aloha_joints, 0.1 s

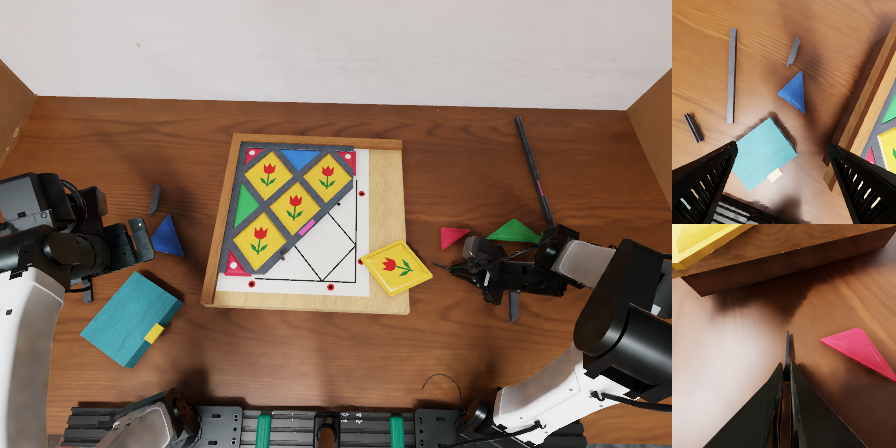R joints -26 110 51 -37 -49 -98, 294 -264 16, 29 71 -65, 92 -39 -1, 7. L joints 21 70 58 -54 1 0, 267 356 174, 39 16 -91, 38 -93 0, 91. Camera 48 -1 751, 43 -1 -90, 1 -100 2
[0.372, 1.226, 1.016, -0.935, 0.018, 0.004, 1.00, -0.462, 1.923, 0.886, -0.649, -0.862, -1.708, 0.08]

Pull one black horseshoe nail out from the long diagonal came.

[0.372, 1.226, 1.016, -0.935, 0.018, 0.004, 1.00, -0.462, 1.923, 0.886, -0.649, -0.862, -1.708, 0.07]
